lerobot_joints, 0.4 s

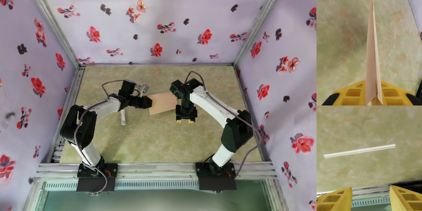R joints 36 95 84 -86 -2 42, 213 -144 161, -13 -3 -99, -11 -99 5, 39. L joints -25 98 59 -9 38 -22, 336 29 124, 21 -78 -59, -41 -62 67, 6. Camera -175 -1 960, 51 -1 -86, -1 -100 0
{"right_j1.pos": 35.8, "right_j2.pos": 94.7, "right_j3.pos": 83.7, "right_j4.pos": -85.7, "right_j5.pos": -2.2, "right_j6.pos": 41.6, "right_grip.pos": 42, "left_j1.pos": -25.4, "left_j2.pos": 98.2, "left_j3.pos": 58.9, "left_j4.pos": -8.7, "left_j5.pos": 38.2, "left_j6.pos": -21.8, "left_grip.pos": 6}

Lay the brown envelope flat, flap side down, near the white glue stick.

{"right_j1.pos": 35.2, "right_j2.pos": 93.3, "right_j3.pos": 83.1, "right_j4.pos": -88.3, "right_j5.pos": -5.6, "right_j6.pos": 37.6, "right_grip.pos": 43, "left_j1.pos": -18.1, "left_j2.pos": 111.2, "left_j3.pos": 76.1, "left_j4.pos": -42.2, "left_j5.pos": 56.6, "left_j6.pos": -14.5, "left_grip.pos": 0}
